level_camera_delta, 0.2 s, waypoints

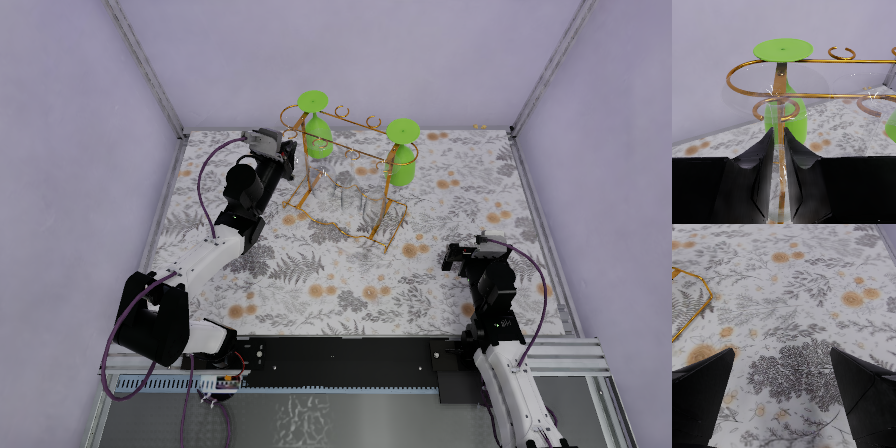R 328 835 416, 4 19 98, 100 -2 -4, 90. L -109 637 588, 38 -17 91, 92 1 -38, 8. Camera 940, -1 86 50, 100 1 0

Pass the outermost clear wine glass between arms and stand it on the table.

R500500500 L491491490503499498492
